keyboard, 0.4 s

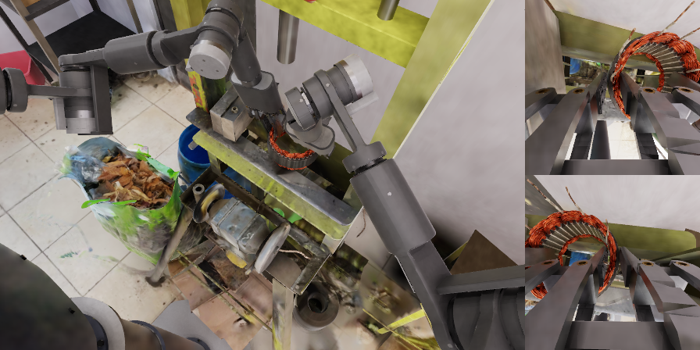R 128 615 442, 23 87 44, 86 3 -52, 18. L 31 618 501, 26 96 14, 86 -16 -49, 18. Camera 1654, 0 86 51, 100 0 0

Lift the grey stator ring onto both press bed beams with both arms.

R> r1 w1 z18 L> r1 z17
